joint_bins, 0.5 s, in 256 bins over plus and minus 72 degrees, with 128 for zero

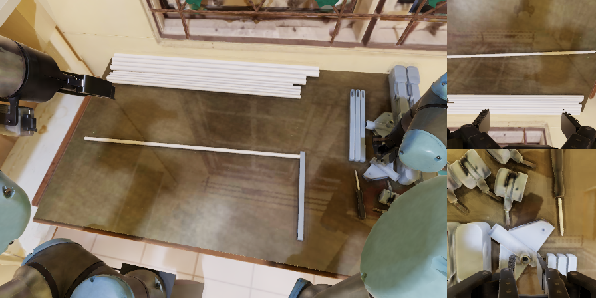R joints 66 -78 119 -132 -90 -22, 499 -348 67, 1 0 -100, 1 100 0, 29. L joints 72 -127 112 -103 -83 -15, 370 333 428, 49 -1 -87, 1 100 -1, 87. Camera 102 -15 811, 42 17 -89, 19 -98 -9

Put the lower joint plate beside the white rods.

128 132 130 122 128 128 86 128 128 128 128 128 128 254
